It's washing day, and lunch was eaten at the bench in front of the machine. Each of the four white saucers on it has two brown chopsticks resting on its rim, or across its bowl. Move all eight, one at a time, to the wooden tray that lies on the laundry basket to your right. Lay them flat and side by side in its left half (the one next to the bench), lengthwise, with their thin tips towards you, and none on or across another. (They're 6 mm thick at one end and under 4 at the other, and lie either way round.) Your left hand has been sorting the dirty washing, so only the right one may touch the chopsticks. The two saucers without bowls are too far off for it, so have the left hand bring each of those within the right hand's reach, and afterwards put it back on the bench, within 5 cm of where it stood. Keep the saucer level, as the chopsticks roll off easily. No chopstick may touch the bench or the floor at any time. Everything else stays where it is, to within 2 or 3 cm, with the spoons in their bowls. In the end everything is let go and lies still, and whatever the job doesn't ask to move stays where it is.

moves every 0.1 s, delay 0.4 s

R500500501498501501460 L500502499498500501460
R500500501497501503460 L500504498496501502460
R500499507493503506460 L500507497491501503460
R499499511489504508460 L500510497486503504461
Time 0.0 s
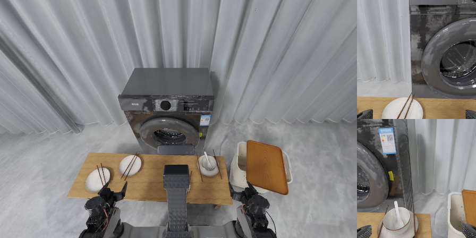C549 R571698311497543590600502502089 L407695311502539592600501498089

R500500522486506508470 L500508507482503505473
R500501531485506509487 L501505516480505506489
R502507535486506508500 L499506526482503505500
R499512535487504507500 L499507533485503503500
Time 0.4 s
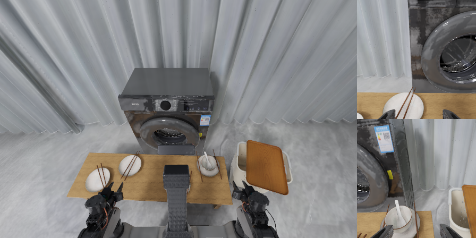C549 R571698313497550587599510498027 L406697310501548587600504497027

R500517534487505506500 L499512535488503503500
R497519533488503506500 L497514535490501503500
R495524531489503505500 L499519533491502502500
R495526529490503504500 L500521532492502501500
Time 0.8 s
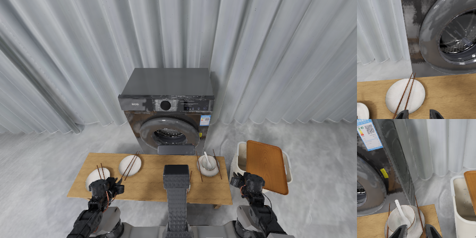C549 R571698326497562579597521488014 L407698320502566575599509489017

R490530525489501504500 L498525529492501501500
R489531523489502504500 L497527528492502501500
R486533519489501504500 L497530525492502501500
R484533515490501504500 L495532523493501501500
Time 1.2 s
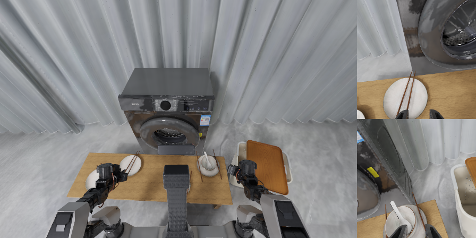C549 R570705338495571571595526480014 L406704334501574568599511487017

R481534510490500503500 L495534519493501501500
R478533507489499503500 L495536516493501501500
R475532503489499502500 L495538513492501501500
R474531500489499501500 L495539510492501501500
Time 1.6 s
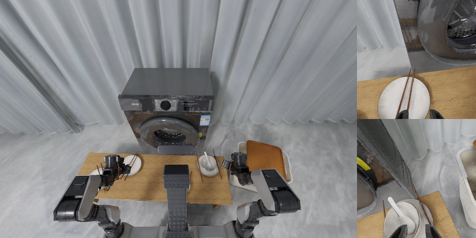C549 R565716346493579562592529474014 L405714345501579562598511484017

R472529494489498501500 L493539506492501501500
R471527492489498501500 L491539503491500500500
R471526486489498500500 L488539498491499499500
R471524484489498498500 L486538495491500499500
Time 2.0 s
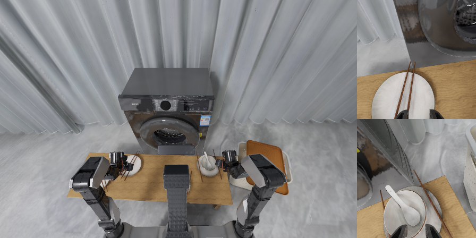C549 R557728348491586551591528470014 L404727351501584555598511483017

R469519485489497497500 L483537489489499499500
R466514490490497497500 L482534487489498499500
R463509495492497497500 L480529482489497497500
R461506497492496496500 L478526477488496496500
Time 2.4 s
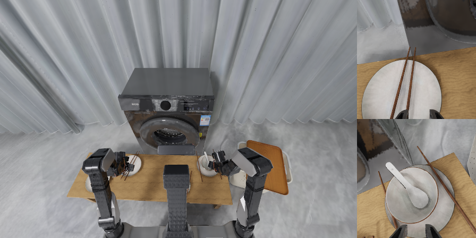C549 R546737344490592538591523466014 L400741352502589545598508481017

R461504497493496496500 L475519474488494495500
R461503496494496496500 L475514473489494494500
R461503493495495495500 L474506471489492493500
R461502492496495494500 L474502469489491492500
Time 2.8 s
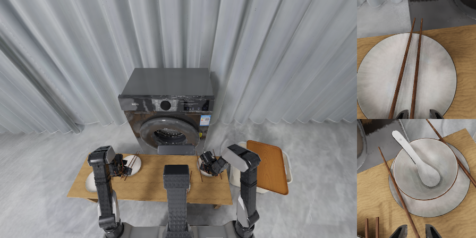C549 R533741342494596526593515466014 L392753346504595532599501484017

R465502492497495495500 L475495469491490491500
R468501492497496496500 L477491469492488490500
R478501494498497496500 L479486470493487489500
R485500496499497498500 L480484472494486489500
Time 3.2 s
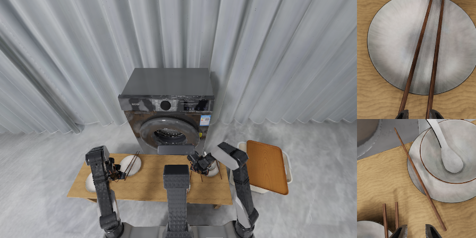C549 R519742340500598519595506470014 L383756335512598518599489493017

R494500497 L474483481496485489500
R498500498 L469484489498484488500
L464487494499484489500
L462489494500484490500
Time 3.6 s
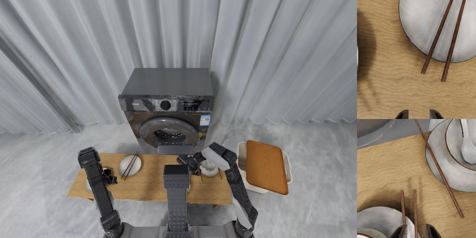C549 R510742338504599517597501474014 L375751323525596511596474512017

L462491494501484490500
L462493494502484490500
L462498493503484491500
L461501492504484491500
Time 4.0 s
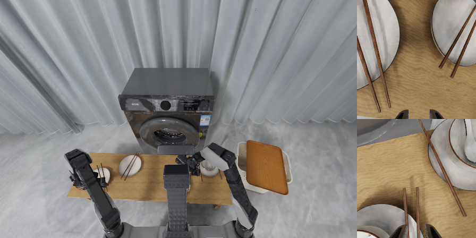C549 R509742338504599516597501474014 L363745320538591516586459531017

L462505491504484492500
L462508490504484493500
L465510490505485494500
L465513489505486494500
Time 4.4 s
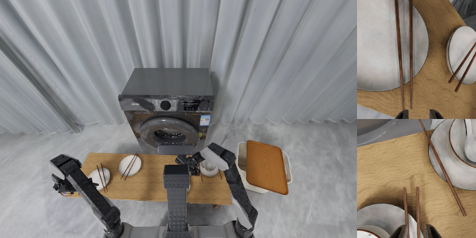C549 R509742338504599516597501474014 L349743319545584529571446546017

L479509492503491496500
L482510492503493498500
L482508494503492498500
L480509492503492498500
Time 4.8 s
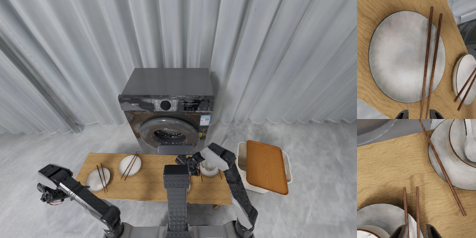C549 R509742338504599516597501474014 L334746316545578544555437556017

L489506493502495497500
L491505495502496498500
L491505497502496499500
L490504496502496499500
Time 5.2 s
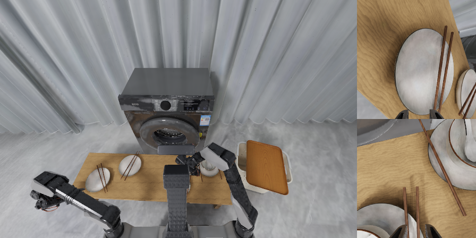C549 R509742338504599516597501474014 L327750314542575551547434558017

L492504496501496499500
L493504496501497499500
L495502497
L495502497501497499500
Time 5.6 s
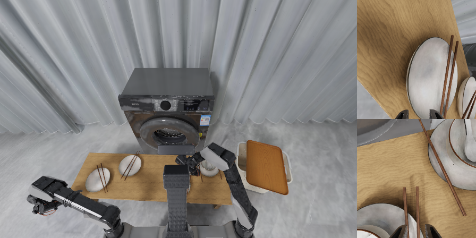C549 R509742338504599516597501474014 L323751312541573555543431559017

L494503497502497499500
L495502497
L498502498
hold
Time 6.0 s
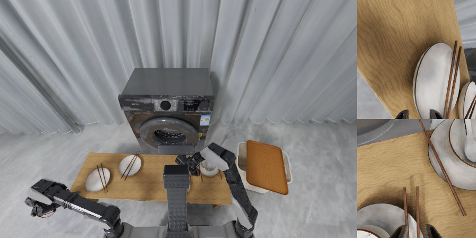C549 R509742338504599516597501474014 L321753311539572557540430559017

hold
hold
R500501501
R500502502
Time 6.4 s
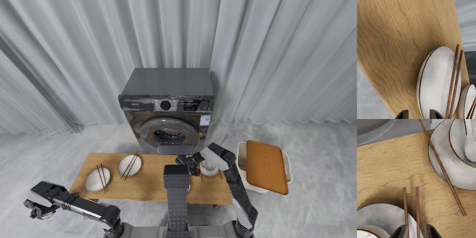C549 R509742338504599516597501474014 L319754311539571559538430560017

R501507504 L501501502
R501512506 L502504505
R503522507 L505510510
R503529506 L509515515
R505534504 L512517519
R505536504 L513518519
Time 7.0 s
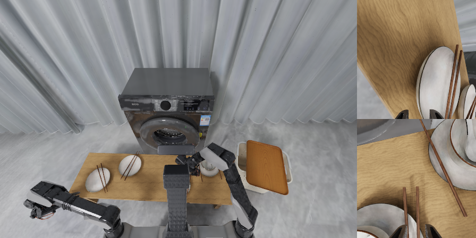C549 R509744339504598517597501475014 L319754311538571559538429559017

R505532503 L512516517
R504528502 L511514514
R503519502 L507509510
R503513501 L505506507
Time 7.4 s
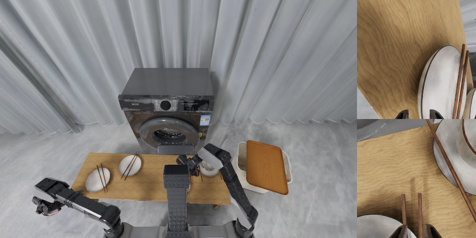C549 R509755342503598518597501474014 L322761317538571559538429560017

R501506502 L503503504
R501503501 L502501503
R501502501500500500486 L501500502500500500484
R501501501500500500486 L500499502500500501484
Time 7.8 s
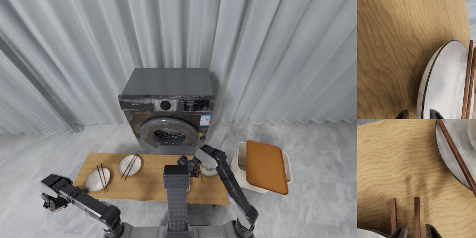C549 R510763342504598517597500474014 L325765320539571559538429560017

L500501501499500501495
L500501501500500501495
L500501501500501500495
R501498501 L500499501
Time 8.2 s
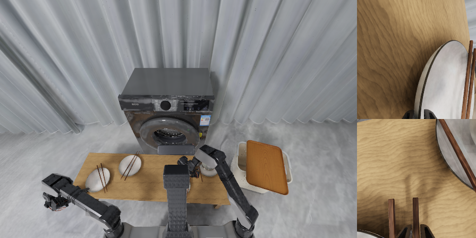C549 R510763342504598517597500474003 L326765321538570560538429559006

R501496501 L500496501
R500486499 L501488500
R499477497 L501481500
R496464496 L500473502
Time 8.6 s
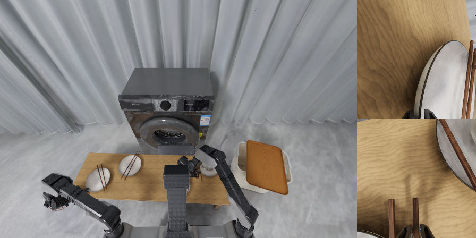C549 R510763342504599517597500475003 L325765321538571559538430560006

R495455494 L497468502
R495464496 L496477502
R495476501502500502497 L496488502
R497486500 L499494501
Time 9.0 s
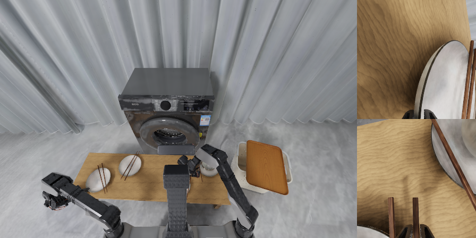C549 R511757341506599515597498474003 L327761321540571557539430560006

R497489498 L499495501
R497488499 L499495501
R497488499 L499495501
R497489500 L499496501
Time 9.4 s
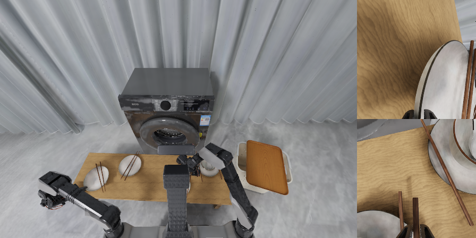C549 R510748339505599516597499474003 L326757321539572558539430560006

R497492500 L499497500
R498495500 L500498501
R498496499 L500499500
R498497499
